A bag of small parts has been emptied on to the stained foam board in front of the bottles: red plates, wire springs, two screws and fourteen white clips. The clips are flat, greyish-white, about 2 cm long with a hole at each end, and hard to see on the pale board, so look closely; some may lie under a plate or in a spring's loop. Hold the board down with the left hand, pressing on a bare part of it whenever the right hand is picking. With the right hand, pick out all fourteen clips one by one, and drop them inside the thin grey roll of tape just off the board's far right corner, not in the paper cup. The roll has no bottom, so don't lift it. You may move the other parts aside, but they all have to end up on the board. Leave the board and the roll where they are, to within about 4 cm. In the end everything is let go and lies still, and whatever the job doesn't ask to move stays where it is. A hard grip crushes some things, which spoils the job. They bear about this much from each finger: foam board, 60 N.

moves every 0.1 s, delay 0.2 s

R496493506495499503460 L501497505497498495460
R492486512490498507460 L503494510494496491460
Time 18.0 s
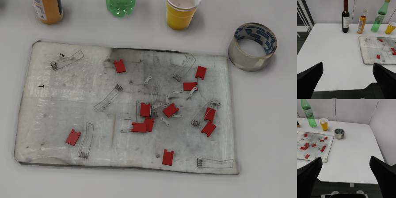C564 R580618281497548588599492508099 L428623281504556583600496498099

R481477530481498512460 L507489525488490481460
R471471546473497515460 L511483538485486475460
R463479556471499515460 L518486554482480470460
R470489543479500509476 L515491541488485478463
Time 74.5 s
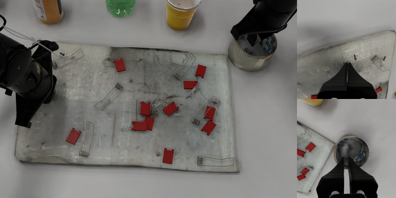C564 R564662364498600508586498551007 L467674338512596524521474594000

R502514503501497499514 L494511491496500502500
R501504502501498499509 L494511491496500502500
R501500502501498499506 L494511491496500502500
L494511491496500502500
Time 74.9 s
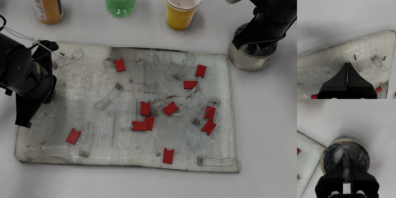C564 R566671366498600508586498552013 L467674338512596524521474594000

L494511491496500502500
L494511491496500502500
L494511491496500502500
L494511491496500502500
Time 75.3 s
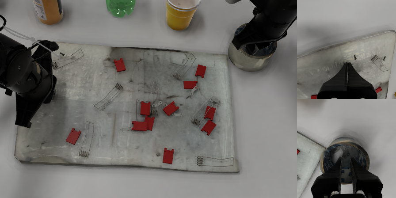C564 R566671366498600508585497552016 L467674338512596524521474594000

L494511491496500502500
L494511491496500502500
L494511491496500502500
L494511491496500502500
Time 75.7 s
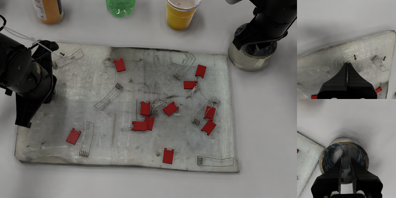C564 R566671366499600508585497553016 L467674338512596524521474594000

L494511491496500502500
L494511491496500502500
R500491500500500500510 L494510491496500502500
R500482500500500500510 L494511491496500502500
R490468492498506501506 L494511491496500502500
R481456484497511503500 L494510491496500502500
R463466468495522506493 L494511491496500502500
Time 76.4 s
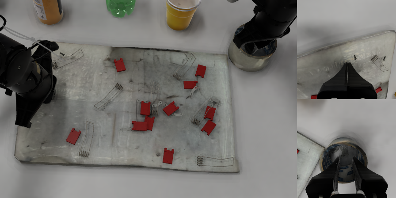C564 R566669367499600509585496553025 L467674338512596524521474594000

R446482456494529509493 L494511491496500502500
R437501448492533511500 L494510491496500502500
R436513447492534511500 L494510491496500502500
R446519457494528509500 L494511491496500502500
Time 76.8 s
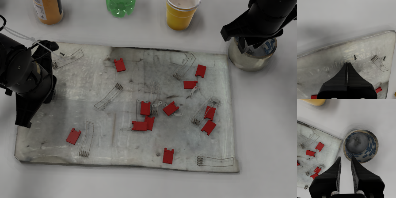C564 R556659357496600504594502533019 L467674338512596524521474594000

R455521465496521507500 L494511491496500502500
R469518478498512504500 L494510491496500502500
R479514487500507503500 L494510491496500502500
R488507494501504502500 L494510491496500502500
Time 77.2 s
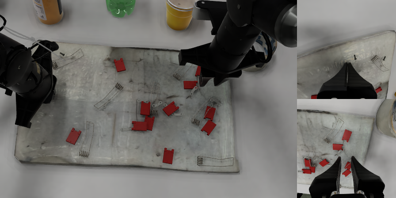C564 R539666342489599500599511506019 L467674338512596524521474594000

R493504497 L494510491496500502500
R496501497 L494511491496500502500
R496500497 L494510491496500502500
R497500497 L494510491496500502500
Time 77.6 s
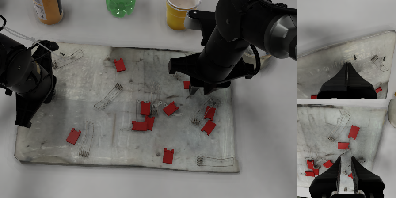C564 R536669341488599501599512503019 L467674338512596524521474594000

R497499497 L494510491496500502500
R498499498 L494510491496500502500
R498499499 L494510491496500502500
L494510491496500502500
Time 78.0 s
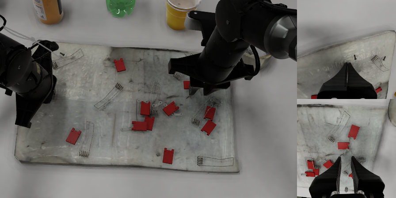C564 R536669340488599501599512502019 L467674338512596524521474594000

L494510491496500502500
L494510491496500502500
L494510491496500502500
L494510491496500502500
L494510491496500502500
R498505500 L494510491496500502500
R495510501499499500500 L494510491496500502500
R496513501 L494510491496500502500
R498516501 L494511491496500502500
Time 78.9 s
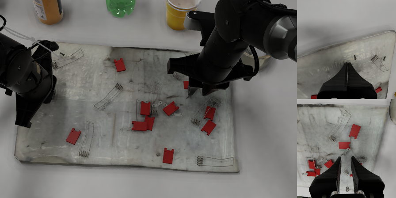C564 R535669340487599501599513501019 L467674338512596524521474594000

R499515502 L494510491496500502500
R500515501 L494510491496500502500
R500517500 L494511491496500502500
R500519499 L494511491496500502500
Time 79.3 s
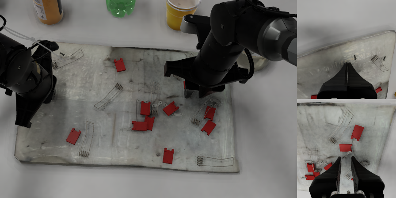C564 R534672340487599501599513501019 L467674338512596524521474594000

R501515499 L494511491496500502500
R501510499 L494510491496500502500
R501509499499499499481 L494510491496500502500
R501509500499499499481 L494511491496500502500
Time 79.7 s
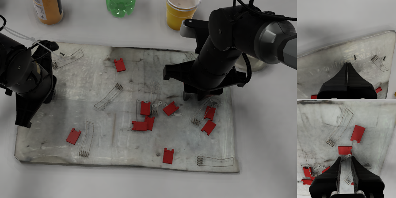C564 R534675340487599501599513501019 L467674338512596524521474594000

R500509499499499500493 L494511491496500502500
R500508499499499500495 L494511491496500502500
R500508499499499500495 L494511491496500502500
R501508499499500499495 L494511491496500502500
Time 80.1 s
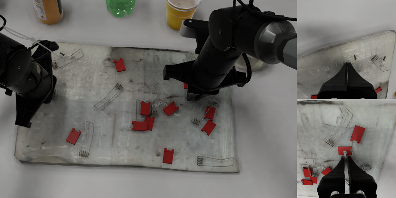C564 R534675341487599501599513501005 L467674338512596524521474594000

R500502499 L494511491496500502500
R500497500 L494511491496500502500
R500486500 L494511491496500502500
R500475500 L494511491496500502500
R500471500 L494511491496500502500
R501470501 L494511491496500502500
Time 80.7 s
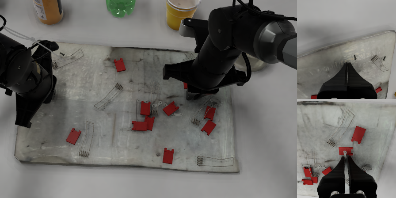C564 R534674341487599501599513502005 L467674338512596524521474594000

R501479501 L494511491496500502500
R502486501 L494511491496500502500
R502491501 L494512491496500502500
R502492502 L494511491496500502500
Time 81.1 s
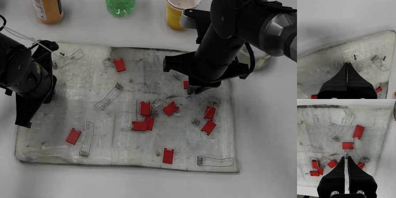C564 R533668340487599500599513501005 L467674338512596524521474594000

R502492502 L494512491496500502500
R501492502 L494512491496500502500
R501493502 L494512491496500502500
R501495501 L494512491496500502500
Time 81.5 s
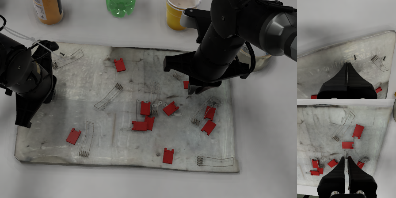C564 R533668340487599500599513501005 L467674338512596524521474594000

R500498500 L494512491496500502500
L494512491496500502500
L494512491496500502500
L494512491496500502500
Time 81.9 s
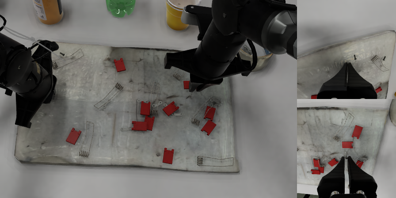C564 R534666341487599500599513501005 L467674338512596524521474594000

R505497504501499500495 L494512491496499502500
R510495509501498500495 L494512491496499502500
R523489519502493498495 L494512491496500502500
R536484529503489496495 L494512491496500502500
R551483539505483493495 L494512491496500502500
R560486544505479491495 L494512491496500502500
R564496547505478490495 L494512491496500502500
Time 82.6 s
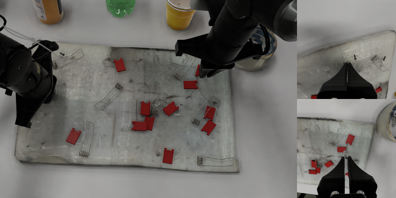C564 R540661348489599503599511509005 L467674338512596524521474594000

R565504547504478491495 L494513491496500502500
R550523534502484493495 L494513491496500502500
R534538521501489495495 L494513491496500502500
R516539509500494498495 L494513491496500502500
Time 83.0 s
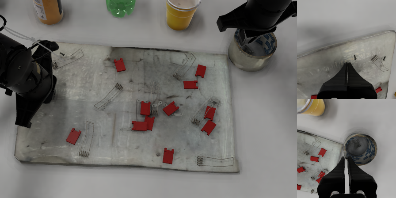C564 R559658363497600508595500531005 L467674338512596524521474594000

R507533505500497499495 L494513491496500502500
R504521501500498500514 L494513491496500502500
R504512501500499500511 L494513491496500502500
R504508500500499500507 L494513491496500502500
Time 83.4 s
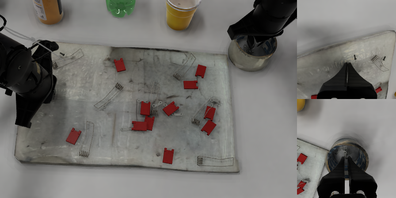C564 R564668367499600508593498537006 L467674338512596524521474594000

R504507500 L494513491496500502500
R504507500 L494513491496500502500
R504507500 L494513491496500502500
R503506500 L494513491496500502500
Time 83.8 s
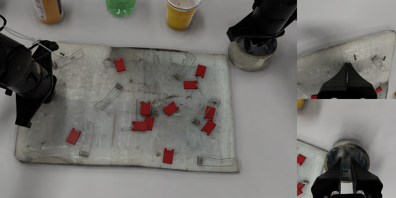C564 R564669367499600509592498538016 L467674338512596524521474594000

R502504500 L494514491496500502500
L494514491496500502500
L494514491496500502500
L494514491496500502500
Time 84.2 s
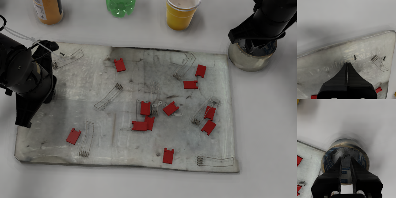C564 R565671367499600508592498538016 L467674338512596524521474594000

L494514491496500502500
L494514491496500502500
L494514491496500502500
R500490500 L494514491496500502500
R500480500 L494514491496500502500
R486467490499494500500 L494514491496500502500
R472456481499487500500 L494514491496500502500
R451466467499472500500 L494514491496500502500
R433481456498460500500 L494515491496500502500
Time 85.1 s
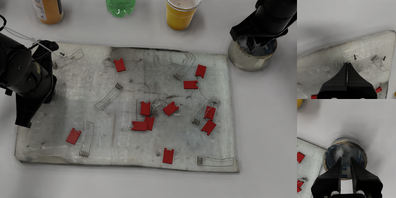C564 R565666366499600508591498541016 L467674338512596524521474594000

R426496449496450500500 L494515491496500502500
R425502450496446501500 L494515491496500502500
R427502452497444501500 L494515491496500502500
R428502452497444501500 L494514491496500502500
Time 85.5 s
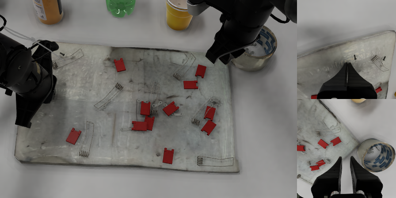C564 R546661352497600503565500576016 L467674338512596524521474594000

R427502451497447501500 L494514491496500502500
R427503450497451501500 L494515491496500502500
R434506454497464501500 L494514491496500502500
R442508458497475501500 L494514491496500502500
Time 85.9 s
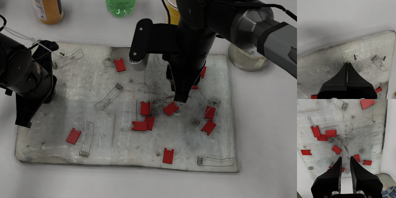C564 R523662337496600497509503600016 L467674338512596524521474594000

R459509469498487500500 L494515491496500502500
R473511478498495500500 L494515491496500502500
R486507489 L494514491496500502500
R492502495 L494514491496500502500
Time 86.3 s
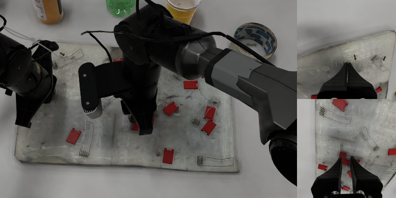C564 R506666325497600494480505598016 L467674338512596524521474594000

R494499497 L494514491496500502500
R495498497 L494514491496500502500
R495498497 L494514491496500502500
R495498498 L494515491496500502500
R496498498 L494515491496500502500
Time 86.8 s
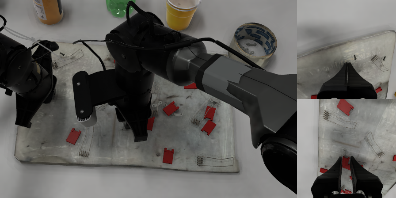C564 R505667323498600493480507598016 L467674338512596524521474594000

R497498499 L494514491496500502500
R498499499 L494514491496500502500
L494514491496500502500
L494514491496500502500
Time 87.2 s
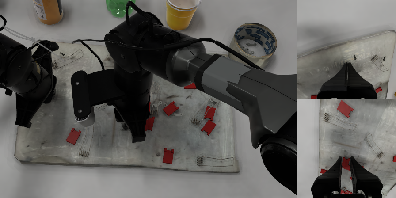C564 R504667323497600493481507598016 L467674338512596524521474594000

L494514491496500502500
L494514491496500502500
R496505497501499500500 L494514491496500502500
R493510494 L494514491496500502500
R494514495 L494514491496500502500
R498516496 L494514491496500502500
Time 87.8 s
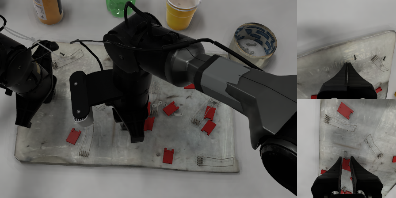C564 R503667323497600493480506598016 L467674338512596524521474594000

R502516498 L494514491496500502500
R503515499 L494514491496500502500
R503516499 L494514491496500502500
R503518499 L494514491496500502500
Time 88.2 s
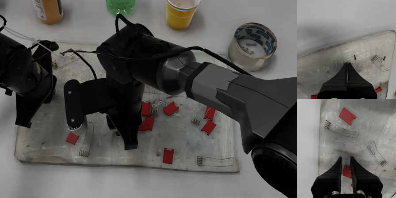C564 R501671322496600494479505598016 L467674338512596524521474594000

R503514499 L494514491496500502500
R503509499 L494514491496500502500
R503509499500500500484 L494514491496500502500
R503509499500500500484 L494515491496500502500
